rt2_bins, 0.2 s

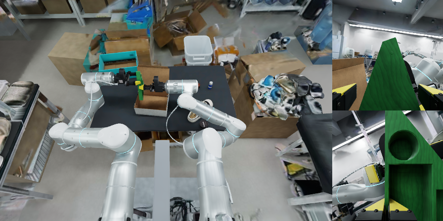R 722 198 253, 2 100 -1, 89 -2 -45, 5. L 775 202 293, 0 -100 -1, -99 0 13, 85. Camera -117 -18 1266, 53 2 -85, 0 -100 -2

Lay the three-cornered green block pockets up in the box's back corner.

0 128 128 128 128 128 128 255 128 137 128 128 128 128 1
